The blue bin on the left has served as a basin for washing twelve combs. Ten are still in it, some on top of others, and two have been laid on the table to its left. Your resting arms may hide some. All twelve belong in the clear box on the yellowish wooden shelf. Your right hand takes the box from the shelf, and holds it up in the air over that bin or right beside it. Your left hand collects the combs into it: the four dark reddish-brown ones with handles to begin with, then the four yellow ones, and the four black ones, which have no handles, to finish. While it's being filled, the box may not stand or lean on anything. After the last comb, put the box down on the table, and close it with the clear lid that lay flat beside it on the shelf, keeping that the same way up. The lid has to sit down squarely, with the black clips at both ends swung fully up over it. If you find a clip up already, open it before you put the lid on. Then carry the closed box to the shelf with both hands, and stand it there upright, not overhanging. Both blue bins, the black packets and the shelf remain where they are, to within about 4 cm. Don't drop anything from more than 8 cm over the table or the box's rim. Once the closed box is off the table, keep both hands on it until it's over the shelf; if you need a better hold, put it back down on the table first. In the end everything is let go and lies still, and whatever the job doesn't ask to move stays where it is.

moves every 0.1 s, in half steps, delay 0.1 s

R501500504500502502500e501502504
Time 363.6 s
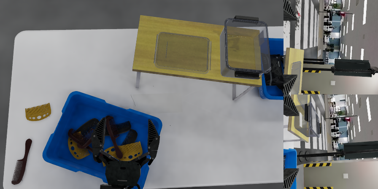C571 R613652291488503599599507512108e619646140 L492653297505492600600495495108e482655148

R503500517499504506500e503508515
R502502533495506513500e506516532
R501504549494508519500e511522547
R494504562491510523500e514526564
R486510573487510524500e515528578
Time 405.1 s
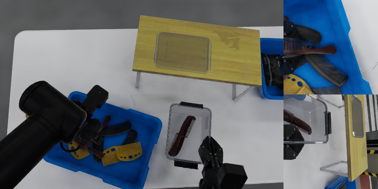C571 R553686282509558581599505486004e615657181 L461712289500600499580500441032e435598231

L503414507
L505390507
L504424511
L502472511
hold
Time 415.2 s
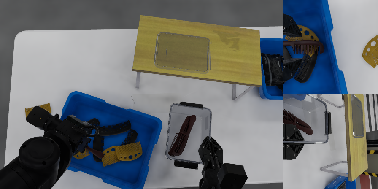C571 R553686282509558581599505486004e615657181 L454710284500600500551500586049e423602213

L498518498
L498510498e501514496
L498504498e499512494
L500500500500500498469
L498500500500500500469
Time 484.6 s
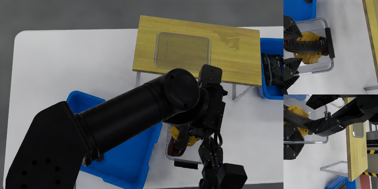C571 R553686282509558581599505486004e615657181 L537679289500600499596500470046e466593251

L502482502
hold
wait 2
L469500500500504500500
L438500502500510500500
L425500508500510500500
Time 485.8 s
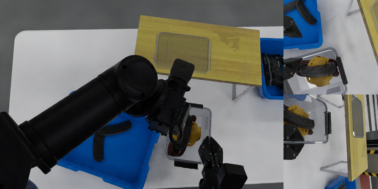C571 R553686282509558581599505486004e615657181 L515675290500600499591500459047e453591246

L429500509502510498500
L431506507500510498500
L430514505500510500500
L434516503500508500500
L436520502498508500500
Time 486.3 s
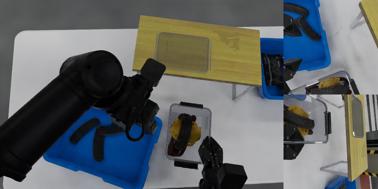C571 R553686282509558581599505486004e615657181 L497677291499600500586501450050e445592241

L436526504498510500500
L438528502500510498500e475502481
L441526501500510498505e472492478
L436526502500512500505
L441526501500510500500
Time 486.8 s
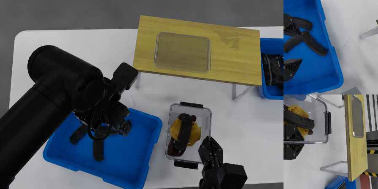C571 R553686282509558581599505486004e615657181 L480684293500600500581500442052e440594236

L439530498500510500500
L437532498498512500500e477482481
L435530500500510502500e481478484
L435534502500510502500
L437540500500512502500
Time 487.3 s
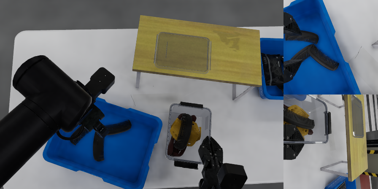C571 R553686282509558581599505486004e615657181 L463692294500600500575500434055e434592231

L443538499500510502500
L464524497
L484526499500502500500
L496532501
L494536497498504500500
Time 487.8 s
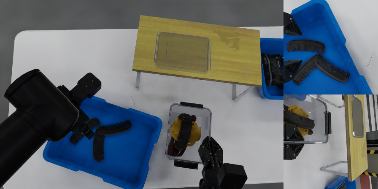C571 R553686282509558581599505486004e615657181 L456699294500600501572500430055e432593229

L496530499
L498524498
L498520498
L498518500
L498518500500502502500
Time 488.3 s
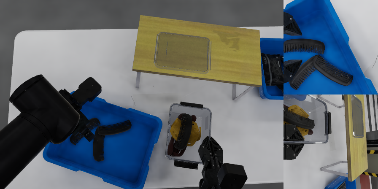C571 R553686282509558581599505486004e615657181 L455705294501600500571500429055e433596230

L498518500
L498516500
L498508500
hold
hold
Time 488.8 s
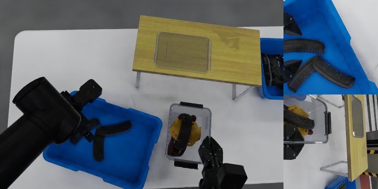C571 R553686282509558581599505486004e615657181 L455708293500600500570500429055e434597231

hold
L498514500500504500500
L498524500
L497530495
L498528498
L498524500
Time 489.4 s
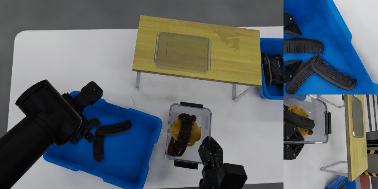C571 R553686282509558581599505486004e615657181 L455712294500600500569500428055e435599231

L498518500
L498510500
L498504500
L500502500500502500472
L500502500500502500472
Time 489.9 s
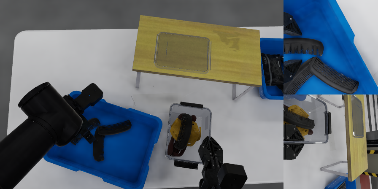C571 R553686282509558581599505486004e615657181 L454715294500600500569500427052e436600232

L500500498500500500478
L501502496500500500489
L501500496500500500489
L501500496500500500489
L501478496
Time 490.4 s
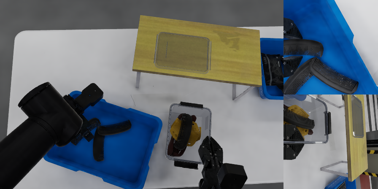C571 R553686282509558581599505486004e615657181 L454715294500600501568501427039e435599231

L501454496
L499414506
L501390506
L502424511
L502472509
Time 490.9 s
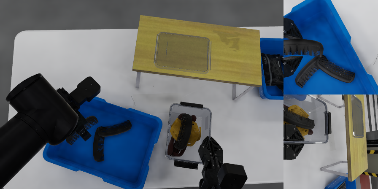C571 R553686282509558581599505486004e615657181 L454699293500600500569500427039e432593229

hold
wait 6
L539476499500496500490
L578452497500490500490
L607438505503490496490
L603438504502490498490
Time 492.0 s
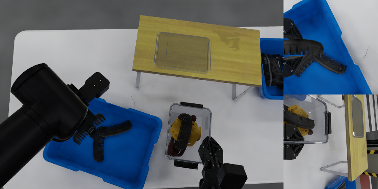C571 R553686282509558581599505486004e615657181 L463692292499600500572500431039e434591231

L600442497500490498490
L602442499500490498490
L585454502500490498490
L575464504500492498490e532470527
L563470500500490500490e528456524
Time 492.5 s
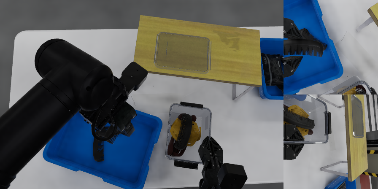C571 R553686282509558581599505486004e615657181 L488678291501600499578499438039e442590239

L531480506504494503490
L534490505502496502490
L557490499500494502490
L574486498500492500490
L538492501e522474512
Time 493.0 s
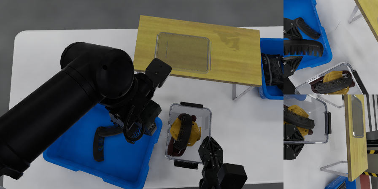C571 R553686282509558581599505486004e615657181 L502674290501600499582499443039e448584243

L540498502502496502490e524476513
L557498501502494502490
L574500496500494500490
L541502498
L545502499502494500490
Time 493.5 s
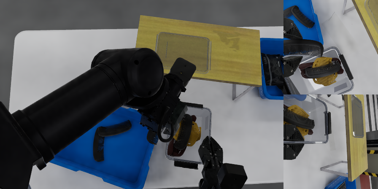C571 R553686282509558581599505486004e615657181 L515673290501600500585499447039e456580247

L559500499502492500490
L576500494500494500490
L545500499
L543508498500496502490
L557518499500492502490
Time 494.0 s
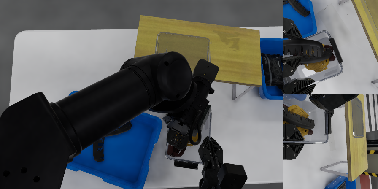C571 R553686282509558581599505486004e615657181 L529673289500600500588500452039e463580250

L560518493500494500490
L527540497
L506558499
L501566494e507550503
L503562496e508550502
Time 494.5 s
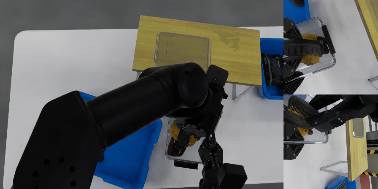C571 R553686282509558581599505486004e615657181 L536682289500600501589501454039e470584252

L505536497
L505512497
L506500499500500498514
L504500501500500498509
L504500499498500500507
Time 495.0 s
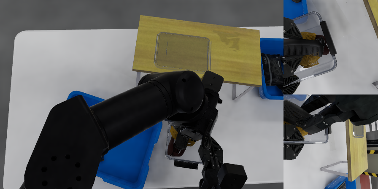C571 R553686282509558581599505486004e615657181 L536688289500600501589500454042e470590252

hold
hold
hold
hold
L500476500
L500450500
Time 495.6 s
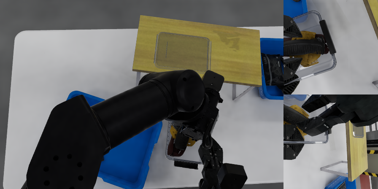C571 R553686282509558581599505486004e615657181 L537687289500600500589500455046e470589253

L501432506
L501428506
L501456504
L501482506
hold
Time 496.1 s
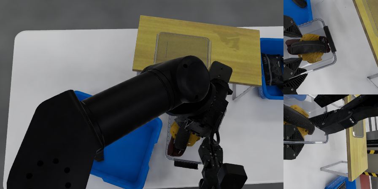C571 R553686282509558581599505486004e615657181 L537675289500600500589500455046e469583252

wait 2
L469498504502508500500
L440498507502518500500
L427496510500522498500
L460494506498512498500
L458496506500510500506
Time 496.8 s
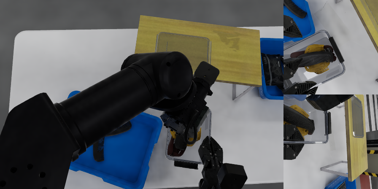C571 R553686282509558581599505486004e615657181 L526675290500600500583500444046e463583250

L444500503500520500506
L427500506500522498505
L463498501498512498500
L463502501498512498500
L447508502498520500500
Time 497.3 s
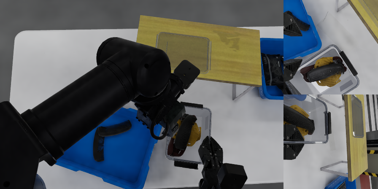C571 R553686282509558581599505486004e615657181 L513675292500600501574501433052e457584248

L430508503498520500500e461492480
L468502498498512498500e478476488
L461512503502514500507
L446526506502520500507
L435534500498522500505
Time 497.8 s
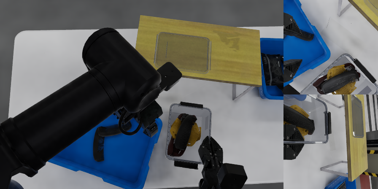C571 R553686282509558581599505486004e615657181 L499678293500600501563501422055e450583245

L467524494498514500500e482482488
L466528497500514500500e486482489
L452536507502520500500
L439548498498522502500
L464530495498514502500
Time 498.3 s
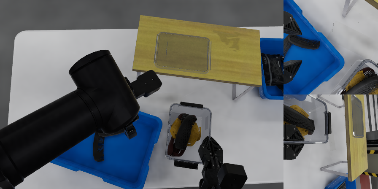C571 R553686282509558581599505486004e615657181 L488686294501600501549500413057e444582240

L468534498500514502500
L462544505500520500500
L452554497498520500500
L466538495498512500500
L485536495498506502500
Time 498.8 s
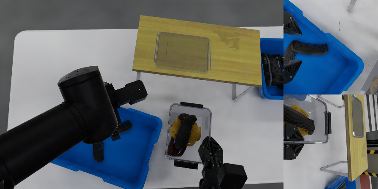C571 R553686282509558581599505486004e615657181 L478696295501600501535500406057e441584238

L494536499500506500500
L497538495500506500500
L494532497
L496526497498504500500
L498520498
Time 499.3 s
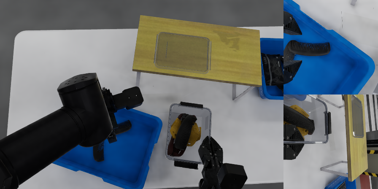C571 R553686282509558581599505486004e615657181 L477703295501600501531500405057e442588239

L498518498500504502500
L500518498
L500518498e500518500
L498518500498502500500e498518498
L500510498
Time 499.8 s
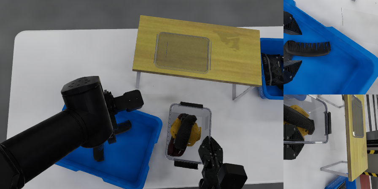C571 R553686282509558581599505486004e615657181 L476707295500600500528500404057e443591239

hold
hold
hold
L508508500500502500500
L515514499500504500500
L515518499
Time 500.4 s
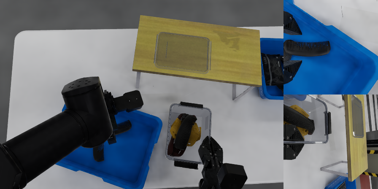C571 R553686282509558581599505486004e615657181 L477709295500600500528500404057e443592239

L512518500502502500500
L506520499
L505520497
L500516498
L502512500
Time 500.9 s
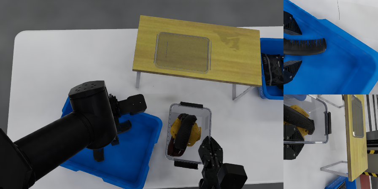C571 R553686282509558581599505486004e615657181 L479714294500600500526500403057e445595241

L502506502
hold
L502500500500502500469
L502500500500502498469
L500500500500500500475
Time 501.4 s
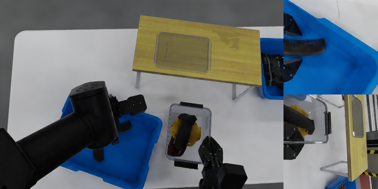C571 R553686282509558581599505486004e615657181 L479715295500600501526500403045e445595241

L496500499500500500489
L498500500500500500489
L498500500500500500489
L498476498
L500452498
L503416505
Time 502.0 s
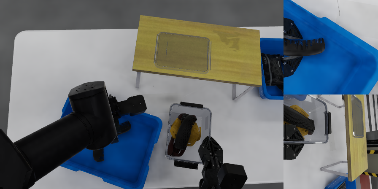C571 R553686282509558581599505486004e615657181 L479712294500600500526500403038e444594240

L503392505
L503426507
L503472507e491494494
Le496508497
hold
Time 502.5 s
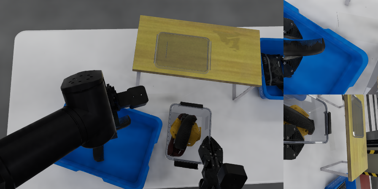C571 R553686282509558581599505486004e615657181 L479697295500600501526501403038e441586238

hold
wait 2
L523470496500484500490
L546440493500468500490
L563420500502464498490
L564418504502464498490
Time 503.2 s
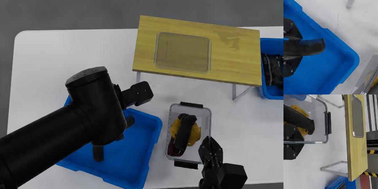C571 R553686282509558581599505486004e615657181 L484690292500600499541499409038e442586239

L567428501502464498490
L575438500502462498490
L576458498500466498490
L576472498500468498490e544494527
L557484499500474500490e533472519
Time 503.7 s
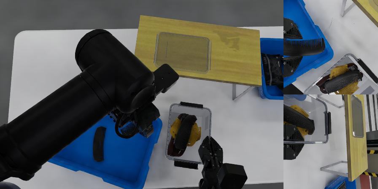C571 R553686282509558581599505486004e615657181 L502676291501600500567499426038e450587244

L548492503501472504490
L555498500502470502490
L549504497502476502490
L549502497502476502490
L562500494500472502490
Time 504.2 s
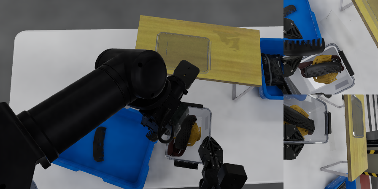C571 R553686282509558581599505486004e615657181 L517674290501600500583499445038e456583248

L554502494500478502490
L554504494500478502490
L562502494502472502490
L557502491500476502490
L534532490500488500490
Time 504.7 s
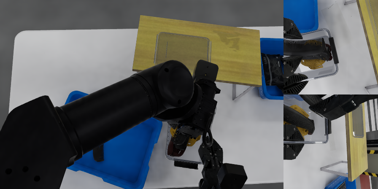C571 R553686282509558581599505486004e615657181 L533674288500600500594500466038e462583250

L519560496500492500490
L510570492
L503564496e510550502
L498538500e502536498
L503514496
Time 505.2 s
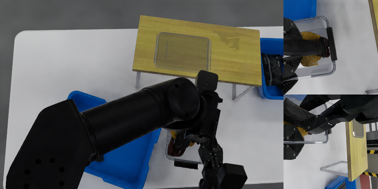C571 R553686282509558581599505486004e615657181 L537686287500600500596500471038e466589251

L501498504502500500514
L499498504502500500509
L500498502500500500507
hold
hold
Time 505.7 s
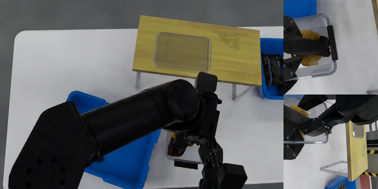C571 R553686282509558581599505486004e615657181 L537687287500600500596500471046e466591251

hold
hold
L500476500
L500452500
L501438504
L499438504
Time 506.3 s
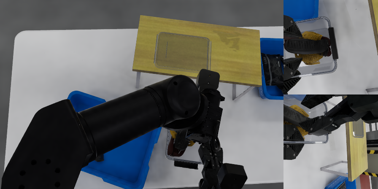C571 R553686282509558581599505486004e615657181 L537681287500600499596500471046e465589251

L500462502e491496496
L499486504e494506499
hold
hold
hold
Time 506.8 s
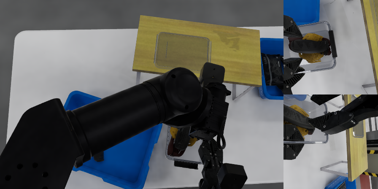C571 R553686282509558581599505486004e615657181 L537675287500600500596500471046e462587250

L468502498500498500500
L440502496500494500500
L427500496500492500500
L430498494500494500506
L428498494500494500506
L432500495500494502505e449512470
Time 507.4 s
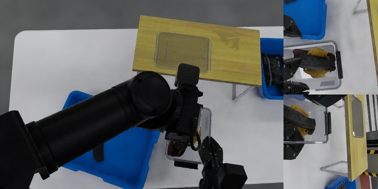C571 R553686282509558581599505486004e615657181 L522675287501600500597499476048e452587245

L432502495500494502505e451514468
L432506493500494498500
L432506495500494498500
L434512493500494500500
L434520493500492500500
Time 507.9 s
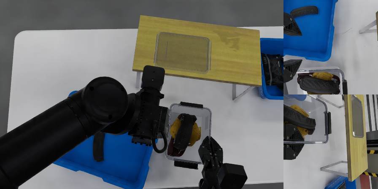C571 R553686282509558581599505486004e615657181 L504676286500600501598500481054e440589237

L434524491498492500500
L436532492498494502505
L436538494500494502505
L438540492498492500505
L440540492498492500500
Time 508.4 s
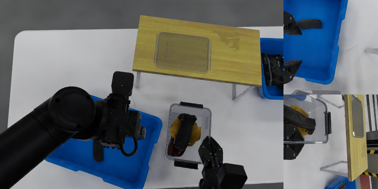C571 R553686282509558581599505486004e615657181 L489683285500600501599500487058e432591230

L438542494500492500500
L440540492498494502500e483522474
L443546491498494502500e486524479
L450548496500492500500
L453546493500492500500
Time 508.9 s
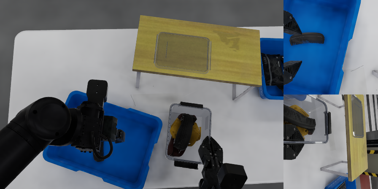C571 R553686282509558581599505486004e615657181 L474693284500600500600500492059e428595224

L470528496
L486528497
L496532499498498500500
L499536496
L498530498
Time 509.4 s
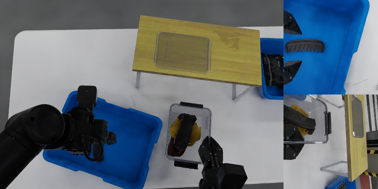C571 R553686282509558581599505486004e615657181 L469701283500600500600500496059e428598223

L498524498
L498520498500498500500
L498518498
L498518498
L498516500
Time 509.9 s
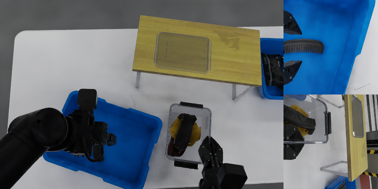C571 R553686282509558581599505486004e615657181 L468707283500600500600500497059e429600224

L500514498
L500510498
L500506498
hold
hold
